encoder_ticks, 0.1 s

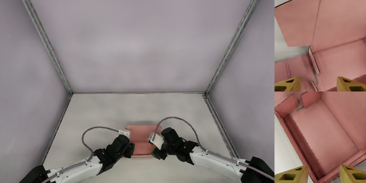R joints 40 80 39 -12 -11 -17, 244 -62 81, 33 53 -78, 85 -52 2, 32. L joints -46 76 33 -3 -12 -28, 264 81 92, 62 -36 -70, -31 -93 20, 36. Camera -73 42 861, 70 -2 -71, -1 -100 1
2499,2953,2492,1911,1928,1860,32,1526,2908,2428,2014,1916,1735,36

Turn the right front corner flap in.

2464,3004,2526,1862,1792,1674,32,1497,2950,2509,1869,1814,1597,39
